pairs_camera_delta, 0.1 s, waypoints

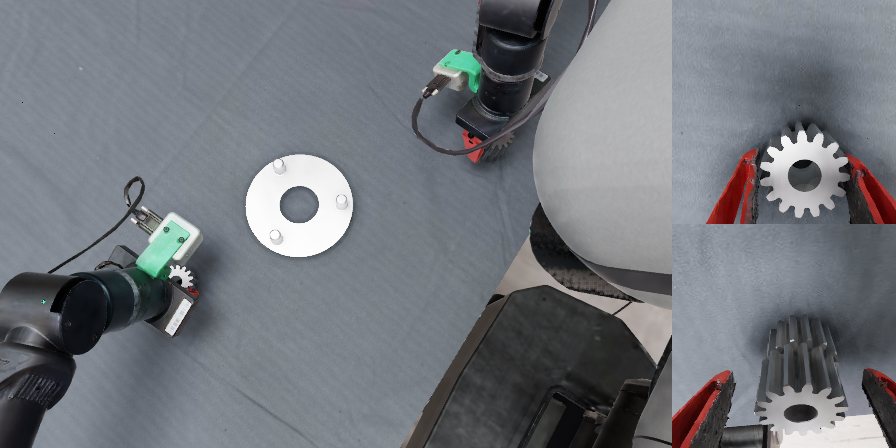R 202 -109 718, 13 40 91, 69 -70 20, 67. L -195 75 694, 17 0 99, 83 54 -14, 42. Camera 708, 0 -26 -96

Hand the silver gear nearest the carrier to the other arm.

R: position x=+1 y=-7 z=-26 rotation rx=-0.4 ry=+0.7 rz=+0.2 grip=+1 | L: position x=+0 y=-7 z=-24 rotation rx=+0.2 ry=+0.5 rz=+0.3 grip=-42
